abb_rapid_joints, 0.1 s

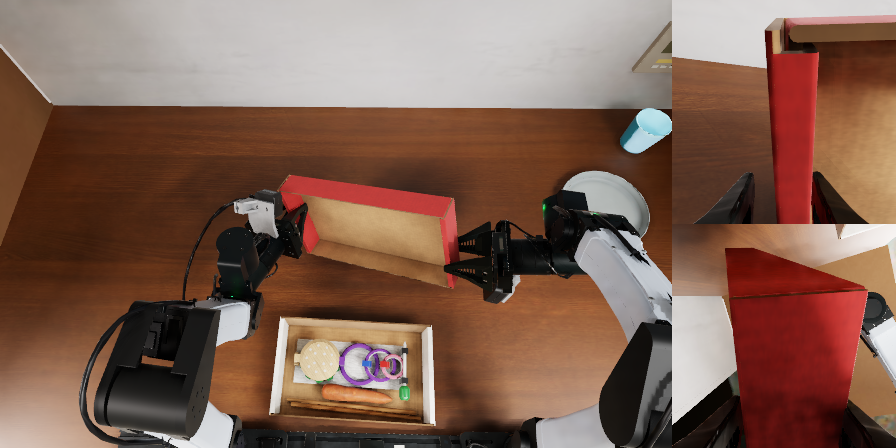R joints -7 97 64 -62 -73 101, 299 -124 193, 9 95 -29, -95 17 27, 47. L joints -6 99 28 58 20 -15, 416 146 132, 87 -44 -21, -35 -87 34, 28. Camera 42 55 868, 42 2 -91, 2 -100 -1
T_ROB_R: MoveAbsJ [-7.3,97.4,63.9,-62.0,-72.8,100.8], vmax, fine, tool0;
T_ROB_R: g_MoveTo 46.8;
T_ROB_L: MoveAbsJ [-5.5,99.1,27.9,58.4,19.8,-14.8], vmax, fine, tool0;
T_ROB_L: g_MoveTo 28.4;

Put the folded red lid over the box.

T_ROB_R: MoveAbsJ [-7.2,97.3,63.6,-61.6,-73.5,101.6], vmax, fine, tool0;
T_ROB_R: g_MoveTo 38.6;
T_ROB_L: MoveAbsJ [-1.5,89.9,20.6,55.7,24.2,-13.7], vmax, fine, tool0;
T_ROB_L: g_MoveTo 29.7;
